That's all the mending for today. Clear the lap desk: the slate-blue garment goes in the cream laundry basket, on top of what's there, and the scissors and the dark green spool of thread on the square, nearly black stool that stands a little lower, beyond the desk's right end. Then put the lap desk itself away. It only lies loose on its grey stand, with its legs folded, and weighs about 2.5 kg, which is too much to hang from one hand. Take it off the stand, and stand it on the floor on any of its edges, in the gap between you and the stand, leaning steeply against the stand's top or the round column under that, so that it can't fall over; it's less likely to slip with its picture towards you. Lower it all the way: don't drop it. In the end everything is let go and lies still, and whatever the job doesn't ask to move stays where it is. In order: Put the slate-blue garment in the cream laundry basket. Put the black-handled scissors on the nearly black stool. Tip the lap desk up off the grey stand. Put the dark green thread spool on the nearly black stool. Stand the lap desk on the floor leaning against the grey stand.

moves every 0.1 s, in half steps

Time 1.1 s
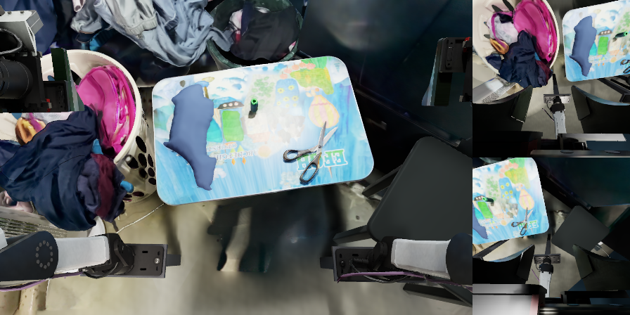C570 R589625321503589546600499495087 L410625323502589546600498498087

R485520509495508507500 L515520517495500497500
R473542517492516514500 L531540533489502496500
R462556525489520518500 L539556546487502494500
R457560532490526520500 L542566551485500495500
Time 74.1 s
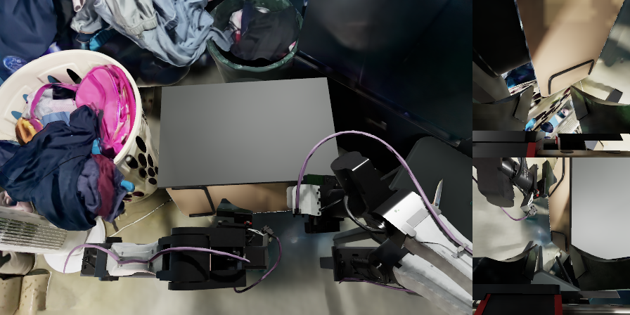C570 R534686286439578514501483599069 L482734289511564576500577436082

L499364460501492506500
L487398476502494510500
L473438489503494514500
L462476495503496518500
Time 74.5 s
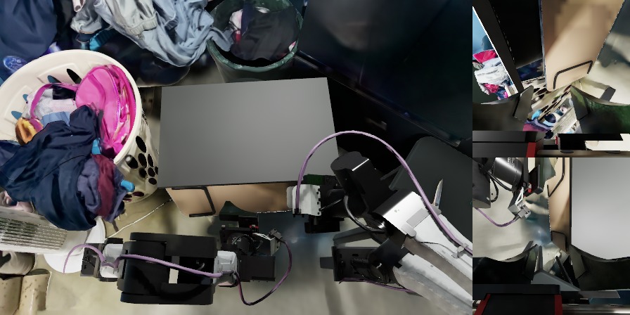C570 R534686286439578514501483599069 L485721285511563576504577436082

L465486496501498516500
L475486497502498512500
L479486496502498510500
L483488497501500508500
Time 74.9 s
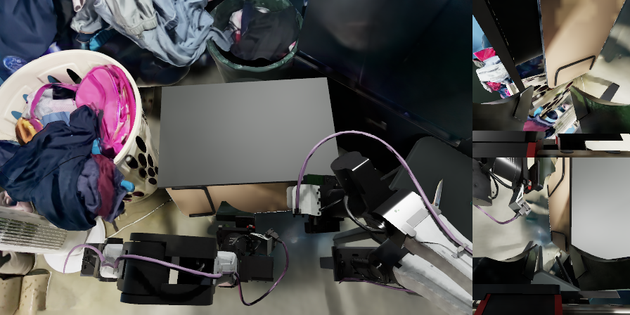C570 R534686286439578514501483599069 L482721285507564577501577436082

L489488498501500506500
L496490499
L498492500
L500496500
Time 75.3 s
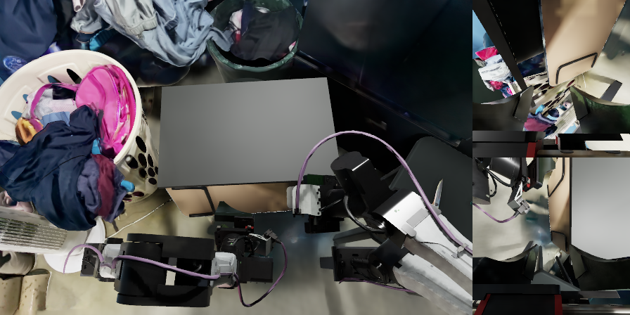C570 R534686286439578514501483599069 L481719285506563577499577437082

hold
hold
hold
hold
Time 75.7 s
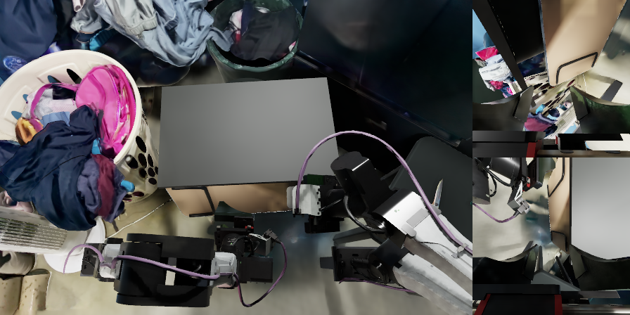C570 R534686286439578514501483599069 L481719285506563577499577437082

hold
hold
hold
hold
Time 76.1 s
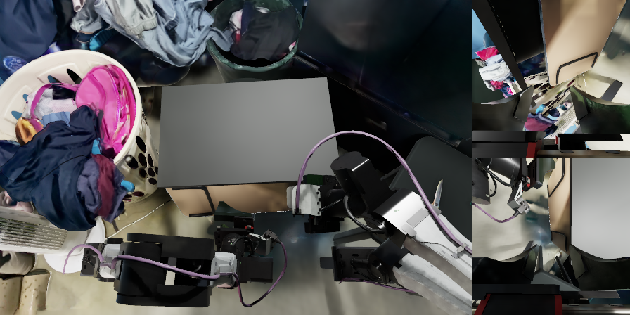C570 R534686286439578514501483599069 L481719285506563577499577437082

hold
hold
hold
hold
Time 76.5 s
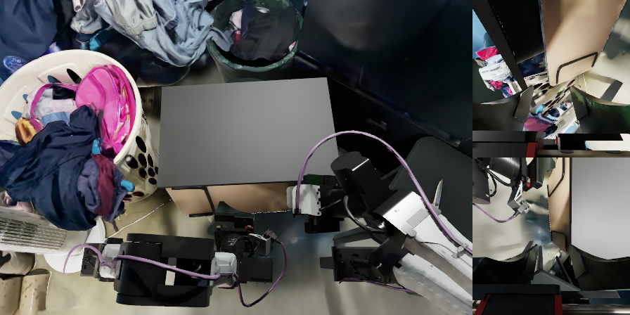C570 R534686286439578514501483599069 L481719285506563577499577437082

done
